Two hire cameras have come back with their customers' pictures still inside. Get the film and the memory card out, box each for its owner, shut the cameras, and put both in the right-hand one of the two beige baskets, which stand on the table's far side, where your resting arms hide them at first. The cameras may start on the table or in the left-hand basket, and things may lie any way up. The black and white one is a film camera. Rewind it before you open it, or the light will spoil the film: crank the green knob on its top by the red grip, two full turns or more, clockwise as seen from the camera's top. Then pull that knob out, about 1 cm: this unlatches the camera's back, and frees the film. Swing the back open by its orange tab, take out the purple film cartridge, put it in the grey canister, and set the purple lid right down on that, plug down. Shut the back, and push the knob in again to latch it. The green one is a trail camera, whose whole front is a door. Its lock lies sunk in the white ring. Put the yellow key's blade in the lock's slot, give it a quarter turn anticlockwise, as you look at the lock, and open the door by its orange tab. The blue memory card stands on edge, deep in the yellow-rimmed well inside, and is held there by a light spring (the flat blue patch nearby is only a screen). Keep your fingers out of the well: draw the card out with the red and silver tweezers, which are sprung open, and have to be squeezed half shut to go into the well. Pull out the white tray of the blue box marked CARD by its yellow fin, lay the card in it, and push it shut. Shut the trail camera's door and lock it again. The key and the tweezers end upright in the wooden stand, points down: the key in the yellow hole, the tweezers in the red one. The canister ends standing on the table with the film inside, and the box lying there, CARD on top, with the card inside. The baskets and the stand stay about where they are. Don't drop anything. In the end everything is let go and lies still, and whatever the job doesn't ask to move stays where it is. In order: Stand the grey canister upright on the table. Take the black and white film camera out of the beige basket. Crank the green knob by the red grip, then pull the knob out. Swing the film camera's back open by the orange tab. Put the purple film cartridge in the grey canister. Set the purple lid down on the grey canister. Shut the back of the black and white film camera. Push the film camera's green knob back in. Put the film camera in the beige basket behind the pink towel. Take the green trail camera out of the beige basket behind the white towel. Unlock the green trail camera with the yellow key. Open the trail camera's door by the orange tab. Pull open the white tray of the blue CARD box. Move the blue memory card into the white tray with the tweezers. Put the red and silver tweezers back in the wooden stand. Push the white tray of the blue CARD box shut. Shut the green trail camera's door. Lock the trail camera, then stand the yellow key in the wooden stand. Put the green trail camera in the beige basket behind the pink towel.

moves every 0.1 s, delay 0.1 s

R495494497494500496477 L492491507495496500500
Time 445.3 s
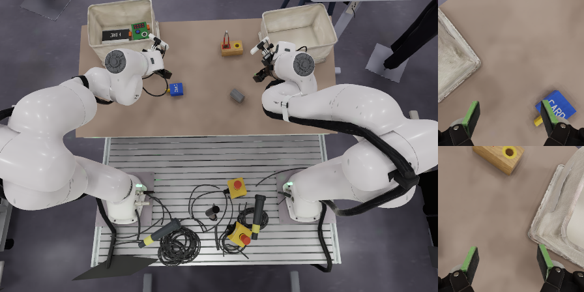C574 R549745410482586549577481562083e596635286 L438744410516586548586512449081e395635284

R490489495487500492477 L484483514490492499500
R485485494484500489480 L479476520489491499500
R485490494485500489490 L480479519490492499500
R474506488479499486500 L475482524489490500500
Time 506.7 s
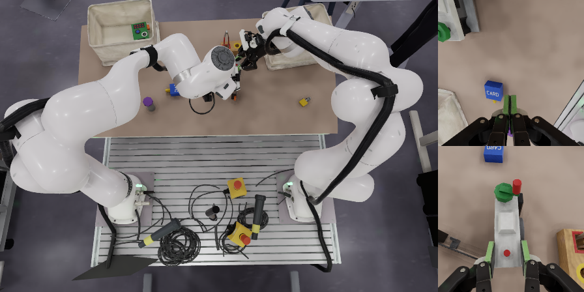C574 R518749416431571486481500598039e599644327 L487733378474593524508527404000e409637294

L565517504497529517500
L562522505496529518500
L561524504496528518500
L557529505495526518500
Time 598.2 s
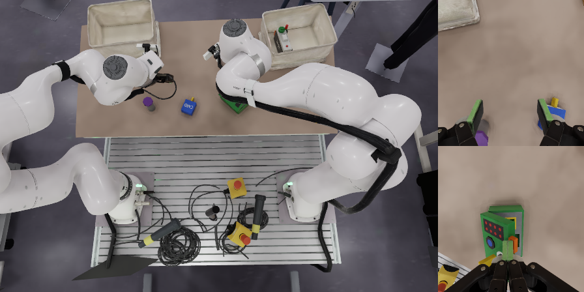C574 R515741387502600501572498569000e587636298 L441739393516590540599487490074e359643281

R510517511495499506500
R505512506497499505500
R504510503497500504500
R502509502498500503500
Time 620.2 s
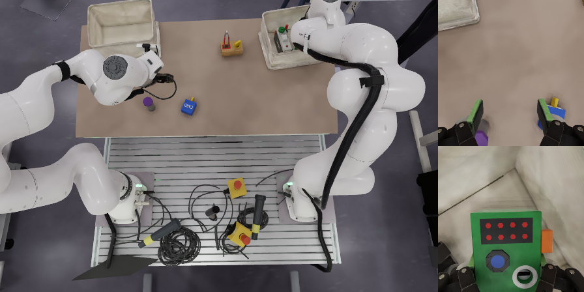C574 R602757457508597524595500468072e599647332 L441739393516590540599487490074e359643281

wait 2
R500502500
R500505500
R500506500501500501490
R500507500
R500507500
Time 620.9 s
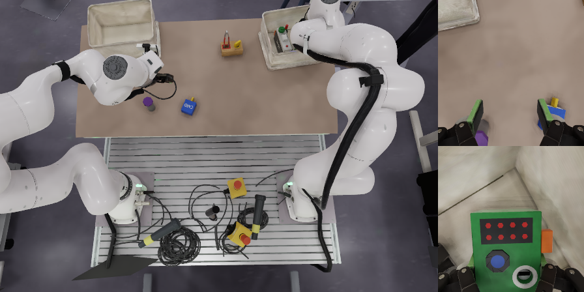C574 R602758457508597524595500468072e599647332 L441739393516590540599487490074e359643281

R499505500
R499506500
R500506500
R500506500
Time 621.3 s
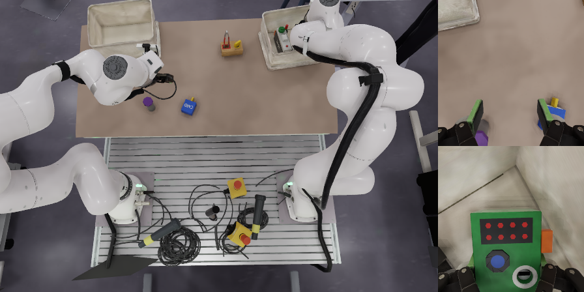C574 R602761457508597524595500468072e600648333 L441739393516590540599487490074e359643281

R500506500
R500506500
R500505500
R500503500
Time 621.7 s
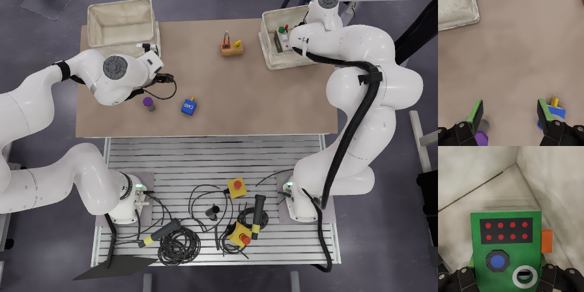C574 R602763457508597524595500468072e600648334 L441739393516590540599487490074e359643281

R500503500
R500503500
R500503500
R500503500
R500503500
R500503500
R500503500
R500503499500500500514
R500503499500500500511
R500503499500500500511
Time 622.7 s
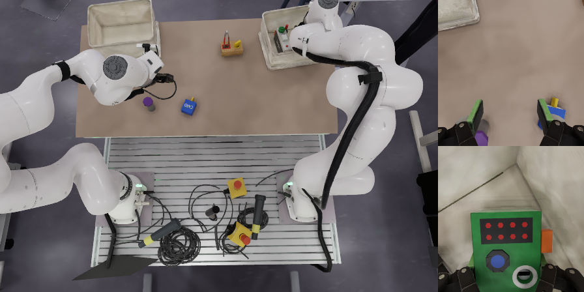C574 R602763457508597525595501468075e600648334 L441739393516590540599487490074e359643281

R500502499500500500505
R499484497
R499468495
R498454494
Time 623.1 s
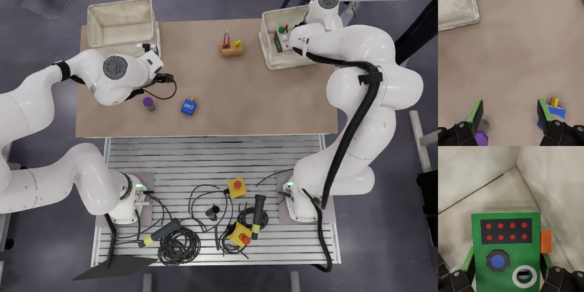C574 R602760457508596526595501467083e600648332 L441739393516590540599487490074e359643281

R497454495
R499454498
R500452498
R499448497
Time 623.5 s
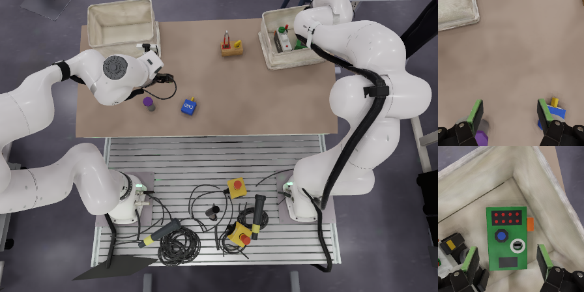C574 R602740456509596526594500467083e599643324 L441739393516590540599487490074e359643281

R498449498
R498472498
R499494499
R499507499
